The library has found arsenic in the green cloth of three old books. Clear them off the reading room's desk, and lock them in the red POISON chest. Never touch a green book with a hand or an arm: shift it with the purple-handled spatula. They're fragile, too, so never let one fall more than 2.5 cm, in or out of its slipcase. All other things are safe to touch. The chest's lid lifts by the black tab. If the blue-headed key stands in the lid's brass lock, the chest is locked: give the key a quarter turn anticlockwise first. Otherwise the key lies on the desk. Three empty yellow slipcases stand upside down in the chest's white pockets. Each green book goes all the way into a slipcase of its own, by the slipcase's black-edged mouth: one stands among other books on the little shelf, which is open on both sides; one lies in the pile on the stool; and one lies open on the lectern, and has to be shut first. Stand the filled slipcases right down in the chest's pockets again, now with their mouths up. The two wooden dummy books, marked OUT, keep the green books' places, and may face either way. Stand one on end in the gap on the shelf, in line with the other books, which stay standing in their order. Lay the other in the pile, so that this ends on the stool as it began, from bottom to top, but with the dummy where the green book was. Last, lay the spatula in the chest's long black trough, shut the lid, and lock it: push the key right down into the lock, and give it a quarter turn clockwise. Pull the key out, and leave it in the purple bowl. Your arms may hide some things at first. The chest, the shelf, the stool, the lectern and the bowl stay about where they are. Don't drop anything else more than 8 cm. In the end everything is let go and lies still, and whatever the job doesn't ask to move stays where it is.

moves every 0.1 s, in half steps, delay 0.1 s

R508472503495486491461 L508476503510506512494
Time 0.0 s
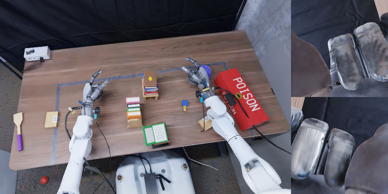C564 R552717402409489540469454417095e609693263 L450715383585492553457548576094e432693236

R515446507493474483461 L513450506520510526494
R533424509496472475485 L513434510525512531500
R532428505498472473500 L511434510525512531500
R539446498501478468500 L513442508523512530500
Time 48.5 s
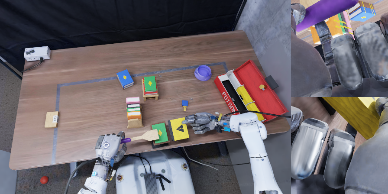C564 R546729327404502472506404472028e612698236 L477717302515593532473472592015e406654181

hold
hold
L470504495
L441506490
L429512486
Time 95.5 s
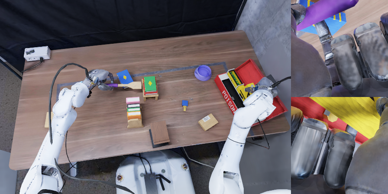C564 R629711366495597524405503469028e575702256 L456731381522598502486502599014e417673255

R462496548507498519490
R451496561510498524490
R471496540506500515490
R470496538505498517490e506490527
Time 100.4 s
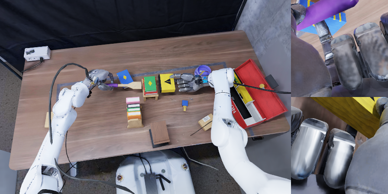C564 R536734392400500504500400500028e577677296 L456731381522598502486502599014e417673255

hold
hold
R494502499 L504498499502500498490
R490502498500502498490 L509496497
R488502498 L513496496503502496490
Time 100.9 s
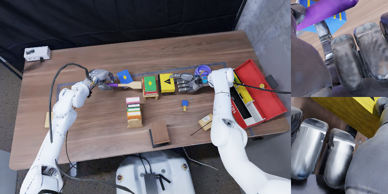C564 R535733392400500505500400500028e576677296 L457731381523597503486500599014e417673254

R492502499 L513496496503502496490
R494504497 L509496497503500496490
L511498498
L512500500
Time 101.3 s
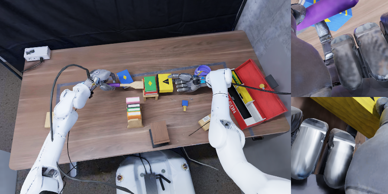C564 R533733392400500505500400500028e575678295 L459730381525597504487499599014e418674254

L516500501
L518502501
L518502499
L518504499
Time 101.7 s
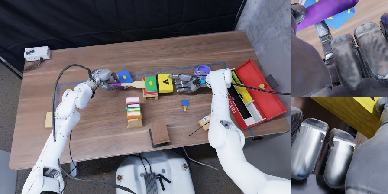C564 R533734392400500505500400500028e574678295 L462730382525597504486499599014e418675254

L520502499
L521502497
L521502497
L518502499
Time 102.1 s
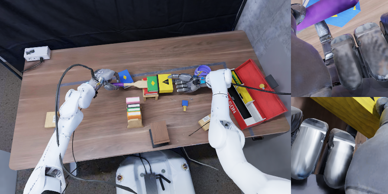C564 R533734392400501505499400500028e574678295 L465730382525597504486499599014e419675254

L518504499
L518502499
L520502499
L520502499
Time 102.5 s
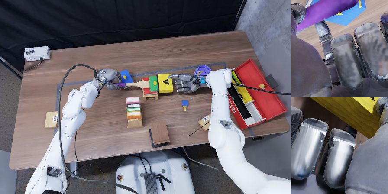C564 R533734392400501505499400500028e574678295 L467730382525597504486499599014e420676254

L516502499
Re510500502 L516502499
Re512500502 L516502499
R504502501 L518502499
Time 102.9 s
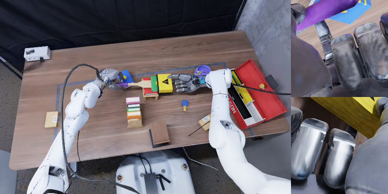C564 R533734392400500505500400500028e575678295 L470730382525597504486499599014e421677255

L518502499
L518502499
R500496502 L520500499
L520500499
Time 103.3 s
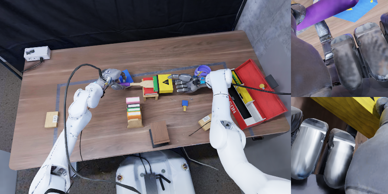C564 R533734392400501505499400500028e576678295 L473730382525597504486499599014e422677255

L520502499
L520502499
L518502499
L518500499
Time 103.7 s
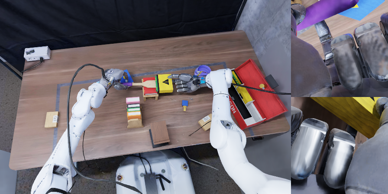C564 R533734392400501505499400500028e576678295 L476730382525597504486499599014e423678256

L518500499
L520500499
L520500499
L516500499
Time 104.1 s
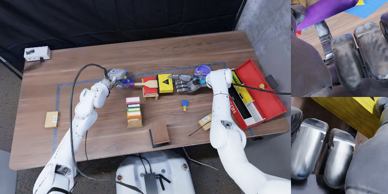C564 R533734392400501505499400500028e576678295 L479730382525597504486499599014e424679256

L510500500
L506500501
hold
hold
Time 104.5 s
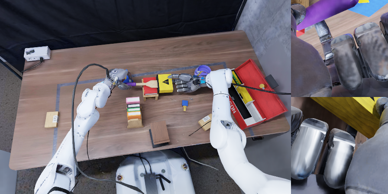C564 R533734392400501505499400500028e576678295 L481730382525597504487499599014e425679256

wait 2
R514500500 L470494497
R530500501 L442484497
R540500503502502498490 L417480497502498502490
R534498502508504501490 L421466497505500507490
